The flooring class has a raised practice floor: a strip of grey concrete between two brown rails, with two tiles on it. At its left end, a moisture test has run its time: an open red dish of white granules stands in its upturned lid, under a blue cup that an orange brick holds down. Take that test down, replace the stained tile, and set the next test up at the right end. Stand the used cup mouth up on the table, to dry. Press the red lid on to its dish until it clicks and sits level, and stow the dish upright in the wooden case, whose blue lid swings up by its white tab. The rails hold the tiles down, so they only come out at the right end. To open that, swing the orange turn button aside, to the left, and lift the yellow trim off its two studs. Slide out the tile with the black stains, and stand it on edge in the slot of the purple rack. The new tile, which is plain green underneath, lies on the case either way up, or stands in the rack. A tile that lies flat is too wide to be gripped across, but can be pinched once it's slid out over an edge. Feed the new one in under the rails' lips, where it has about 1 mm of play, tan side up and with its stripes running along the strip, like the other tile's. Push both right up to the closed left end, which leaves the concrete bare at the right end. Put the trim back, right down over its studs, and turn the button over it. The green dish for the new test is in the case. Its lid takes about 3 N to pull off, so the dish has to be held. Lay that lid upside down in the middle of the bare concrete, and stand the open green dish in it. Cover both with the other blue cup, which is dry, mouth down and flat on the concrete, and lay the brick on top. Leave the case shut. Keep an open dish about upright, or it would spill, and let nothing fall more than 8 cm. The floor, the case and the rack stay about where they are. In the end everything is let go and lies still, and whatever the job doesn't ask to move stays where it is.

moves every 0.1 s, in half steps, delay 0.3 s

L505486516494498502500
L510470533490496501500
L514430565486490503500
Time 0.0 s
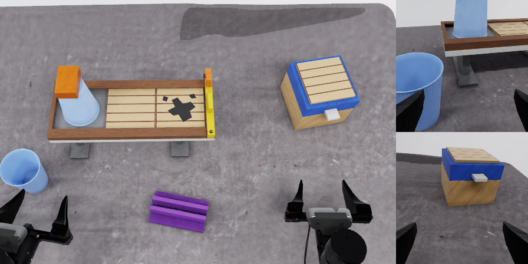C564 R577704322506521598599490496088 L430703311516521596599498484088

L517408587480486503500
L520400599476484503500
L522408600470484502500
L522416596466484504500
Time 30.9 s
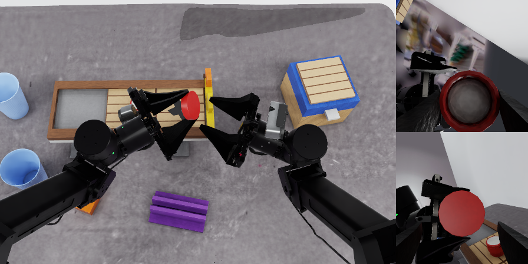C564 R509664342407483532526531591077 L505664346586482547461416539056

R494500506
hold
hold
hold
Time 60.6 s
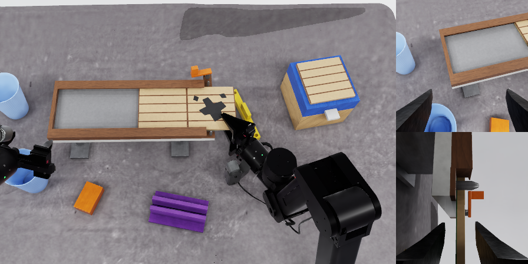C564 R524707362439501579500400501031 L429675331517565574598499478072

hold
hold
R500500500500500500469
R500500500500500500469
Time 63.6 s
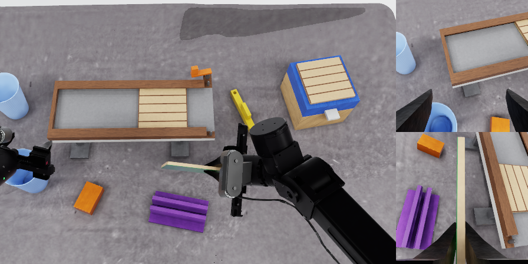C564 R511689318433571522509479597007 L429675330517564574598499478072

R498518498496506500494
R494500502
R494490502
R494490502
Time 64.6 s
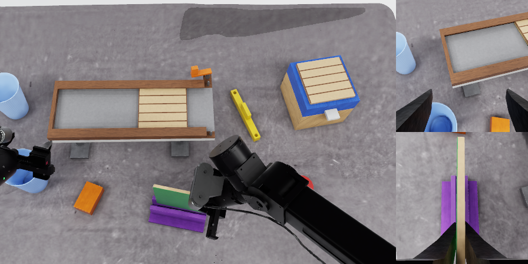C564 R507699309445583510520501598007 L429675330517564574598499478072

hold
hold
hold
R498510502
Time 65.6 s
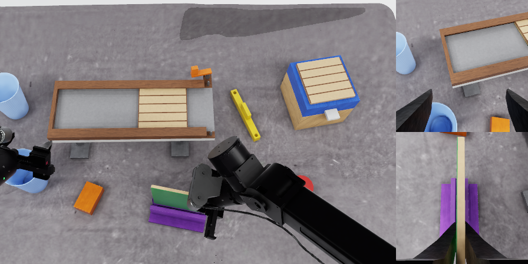C564 R506701309444582510519501598007 L429675330517564574598499478072

R500536500
R500522500
R500512500
R500506500
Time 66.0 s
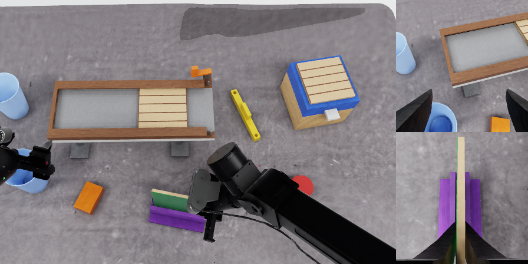C564 R505707309444582510518501598007 L429675330517564574598499478072

R502506498
R502506498
R502506498
R502506498
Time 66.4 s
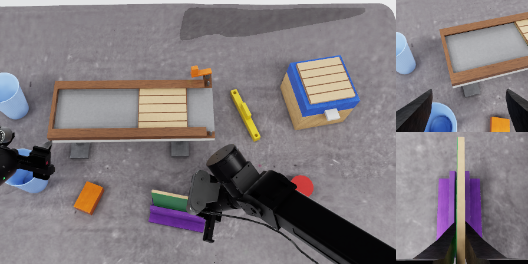C564 R505709309443582510518501598007 L429675330517564574598499478072

R502504500
hold
hold
R502500500502500498525
R502500500502500498525
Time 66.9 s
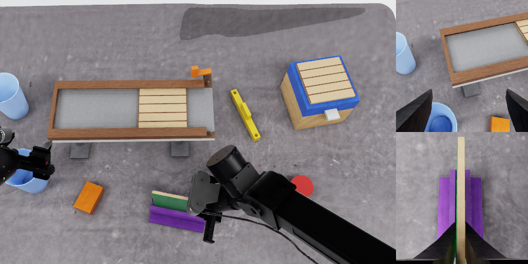C564 R505709309444582510518501598007 L429675330517564574598499478072

R502502500500500500519
hold
hold
hold
hold
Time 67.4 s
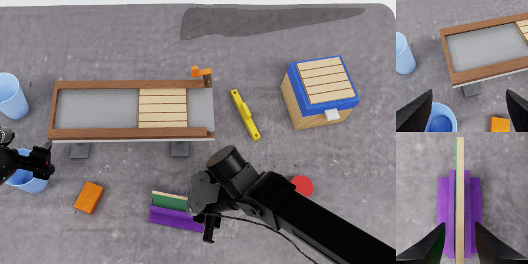C564 R505709309444582510519500598030 L429675330517564574598499478072

R514480495500500500539
R528460494500500500539
R550438509500506500525
R565426526498510498507
R579432559498522498500
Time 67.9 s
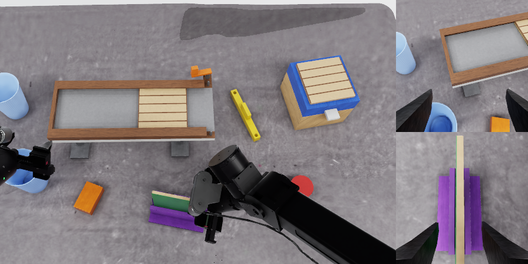C564 R506709309444582510519500598044 L429675330517564574598499478072

R583444581498530498500
R586466599498536498500
R584478607498538498500
R585492611498538500500
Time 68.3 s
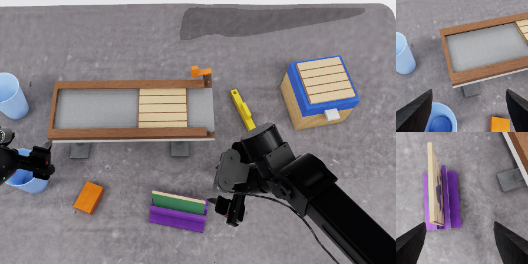C564 R519694318445582518530500595069 L429675330517564574598499478072

R585498615498540500500
R585504615498540500500
R585504619500542500500
R587506619502544500500
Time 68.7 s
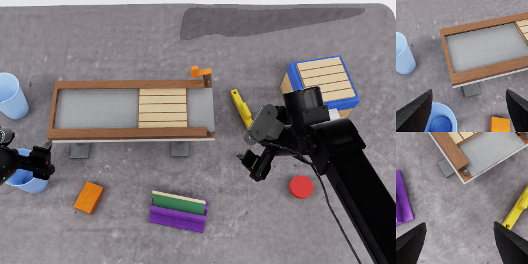C564 R536690339452582531554500584069 L429675330517564574598499478072

R589508622502544500500
R589508622500544500500
R591508622500544500500
R589508618500544500500
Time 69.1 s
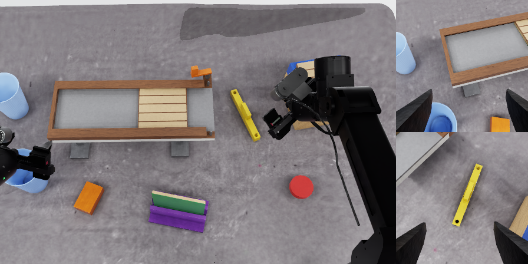C564 R552692362462582542575501566069 L429675330517564574598499478072

R591510618500546500500
R582512605498542500500
R575514593496538500500
R552512563496528502500
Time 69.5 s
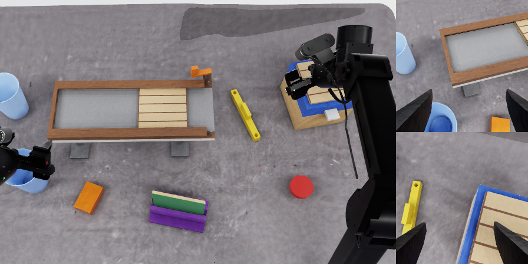C564 R569693385474582552590500544069 L429675330517564574598499478072

R540512542496522502500
R521510519496512500500
R510510507496506498500
R504508500
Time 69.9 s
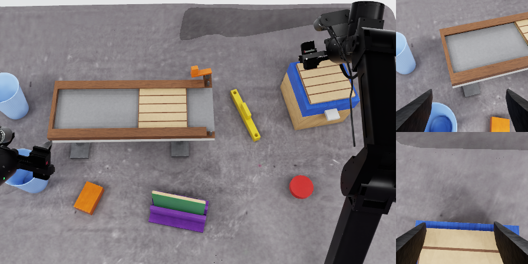C564 R581694401485581556597500526069 L429675330517564574598499478072

R502508502
R502508502
R502510502
R502506500
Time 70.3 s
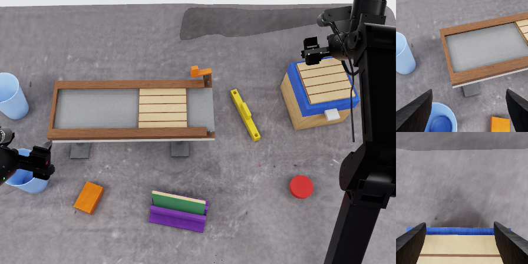C564 R583694403487582556598501522069 L429675330517564574598499478072

hold
hold
hold
R498520508
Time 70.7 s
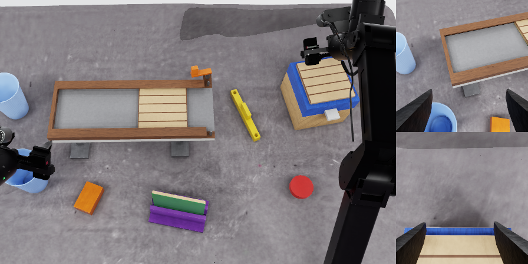C564 R583695403488582555598500521069 L429675330517564574598499478072

R497538514
R497542514
R499532512
R502512500
R505504488504502500500
R510496471504506500500
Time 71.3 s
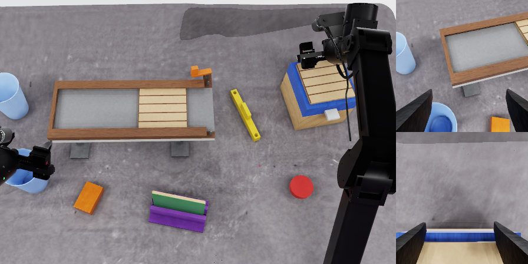C564 R583701405488583554598501521069 L429675330517564574598499478072

R515498455500510502500
R519502447498512502500
R521506445498514500500
R521508449496512500500
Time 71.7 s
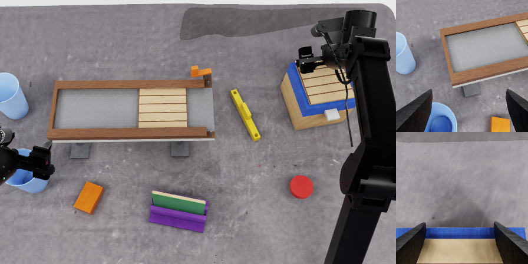C564 R583702402488582556598500520069 L429675330517564574598499478072

R519510451494512500500
R514512467494508500500
R509512481494506500500
R507514488494504500500
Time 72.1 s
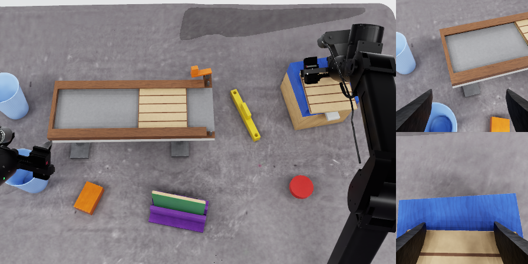C564 R585701394491581559599501514069 L429675330517564574598499478072

R507514488494504500500
R507514488494502500500
R507514488494502500500
R507512488494502500500
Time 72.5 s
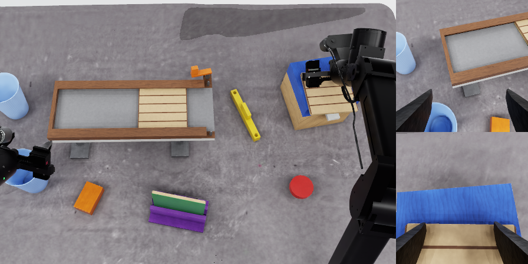C564 R586701392492581559599501512069 L429675330517564574598499478072

R507510490494502500500
R505510490
R504510492
R504510492
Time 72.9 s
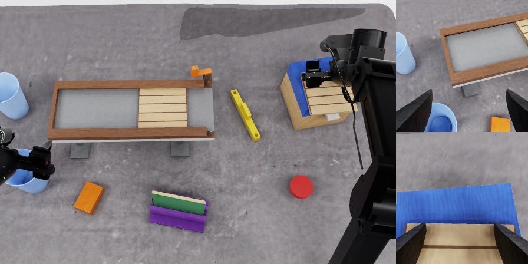C564 R586701392492580559599501512069 L429675330517564574598499478072

R505510484
R508510474
R508510470
R504510472
R501510482
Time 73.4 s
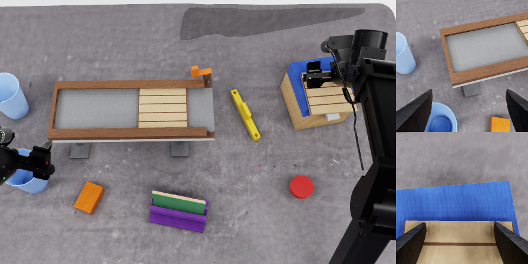C564 R587701390493581559599500512069 L429675330517564574598499478072

R497508490
R496508494
R496510494
R496510494
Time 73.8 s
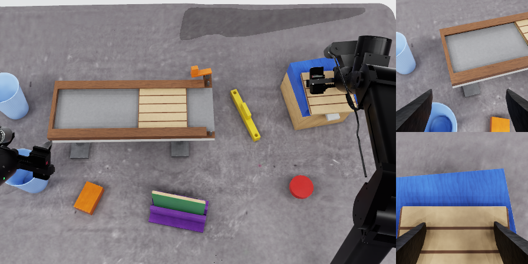C564 R588701387494581559599500511069 L429675330517564574598499478072

R496508494
R496508494
R496510494
R499510484
R499508476
R500510470
R500510472
R497508482
R495508488
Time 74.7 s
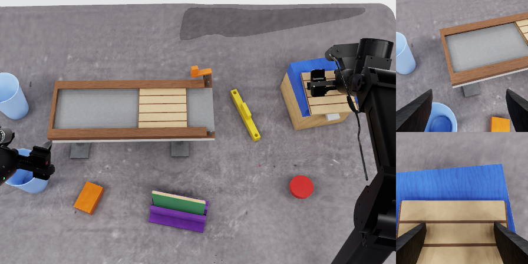C564 R589701385494581559599500511069 L429675330517564574598499478072

R494508492
R494508492
R494508494
R494508494
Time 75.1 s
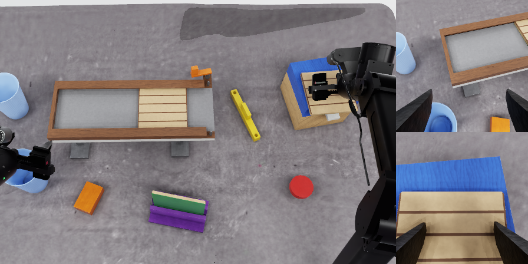C564 R589701383494581559599500510069 L429675330517564574598499478072

R494510492
R494510492
R497508484
R498508474
R498510470
R498510472
R497508482
R495508488
R494508492
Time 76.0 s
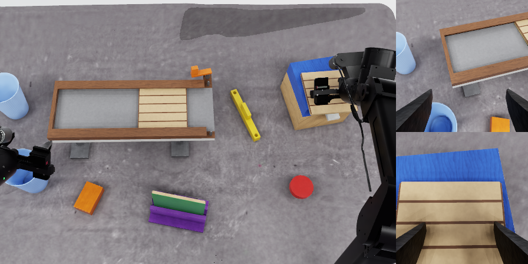C564 R590701380494581559599500510069 L429675330517564574598499478072

R494508492
R494508492
R494508492
R492508492
R494508492
R492488498494498502500
R492468506494498502500
R483472545490498501500
R477474589490498499500
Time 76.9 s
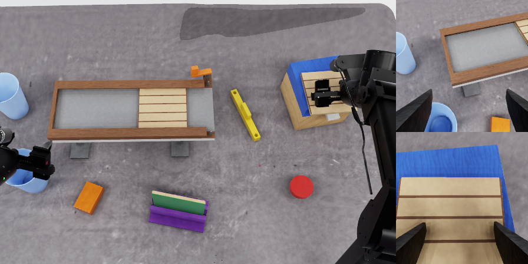C564 R590701379494581558599500510069 L429675330517564574598499478072

R468486604490496499500
R468494596490496499500
R478508559
R486522525
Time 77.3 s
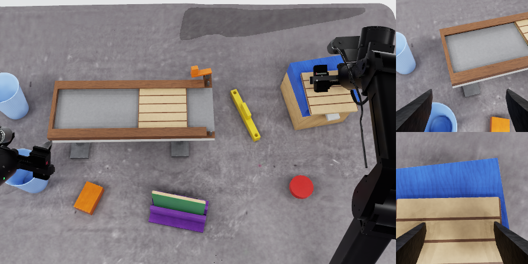C564 R589700388495588548600500509069 L429675330517564574598499478072

R491504511508498500500
R494502506506498502500
R494504494504500502500
R497504484504502502500
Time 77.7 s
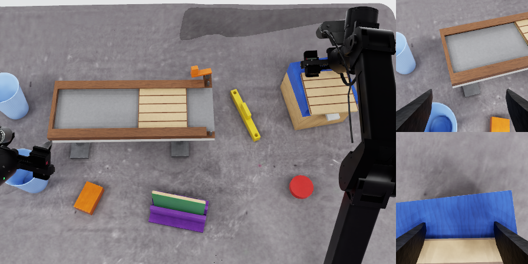C564 R587703396496590543600499509069 L429675330517564574598499478072

R497504476502504502500
R498504472
R497504482
R496504492
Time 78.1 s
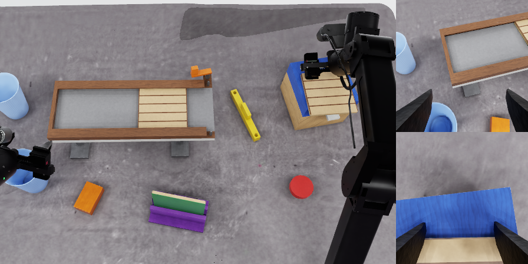C564 R587703394497589546600499508069 L429675330517564574598499478072

R494504498
R496504498
R494504498
R494504498
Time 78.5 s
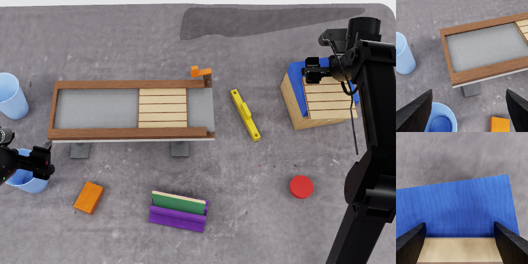C564 R587703392497588547600500506069 L429675330517564574598499478072

R494504498
R496504498
R496478498
R496454498500494500500
R506444468521466489500
R515438447545438479500
R524430435562422468500
R521424443572416464500
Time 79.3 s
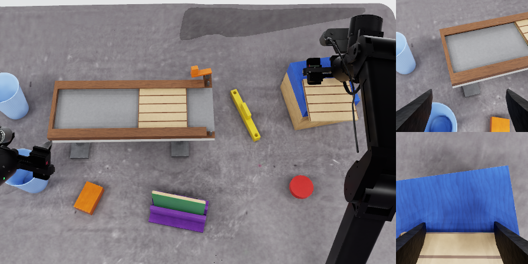C564 R588701388497591542600500509069 L429675330517564574598499478072

R517428449577416461500
R515434453577418457500
R516448463581424453500
R514460469583426453500
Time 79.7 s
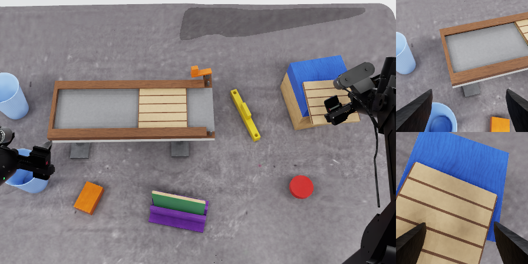C564 R593696370487577562586478546069 L429675330517564574598499478072

R513476479587430449500
R513486487591434447500
R512496497591444449500
R512502501591450451500
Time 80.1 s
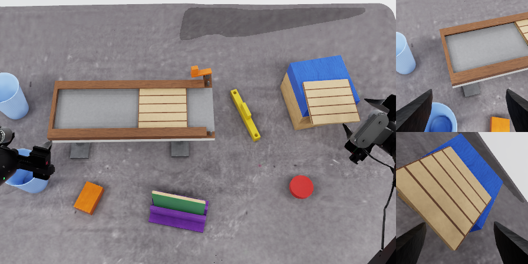C564 R599695359471553580554440559069 L429675330517564574598499478072

R510496503583460455500
R508492498575468460500
R504486498560478468500
R500484496548482475500
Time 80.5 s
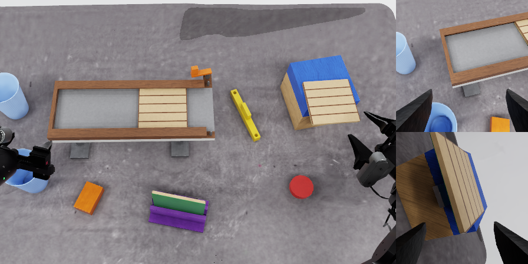C564 R603703357455522586521408534069 L429675330517564574598499478072

R496476498531488482500
R494474500517492489500
R494476502510496493500
R494482502508496492500
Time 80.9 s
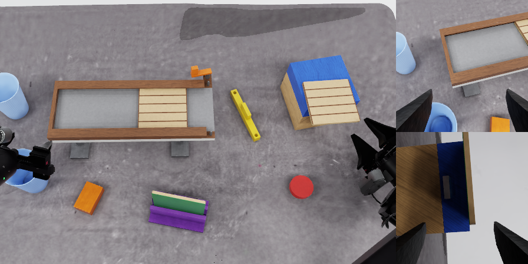C564 R605706357447503585505400507069 L429675330517564574598499478072

R494482502508496492500
R494484500506496494500
R494488500504496494500
R496492500
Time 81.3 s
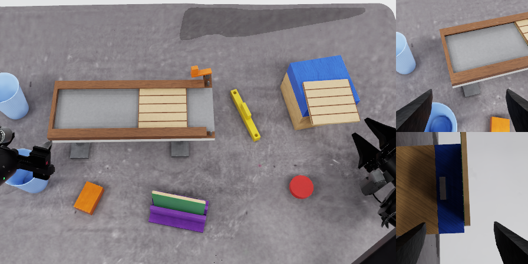C564 R605705357446501584503400503069 L429675330517564574598499478072

hold
hold
hold
R487498521502496500460
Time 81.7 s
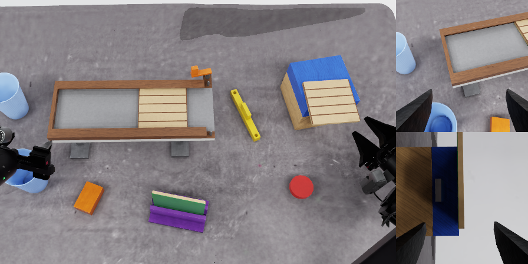C564 R604703357445501583501400501069 L429675330517564574598499478072

R471498542502492500460
R467502550500496500468
R473504544498500502487
R488504527498504502495
